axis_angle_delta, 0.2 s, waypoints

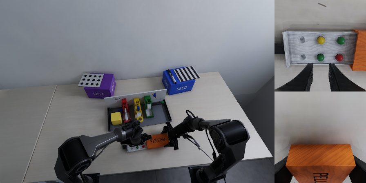R 208 -141 16, -5 50 -86, -100 -10 0, 72. L 179 30 73, 2 -3 -100, 10 -99 3, 24. Camera -77 17 874, 62 -1 -79, -6 -100 -3

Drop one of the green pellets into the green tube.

right position: 0.4 -0.1 0.0; rotation: -0.16 0.03 -0.99 2.5; gripper: 4.3
left position: -0.3 0.3 -0.1; rotation: 0.95 0.33 -0.01 1.4; gripper: 2.4
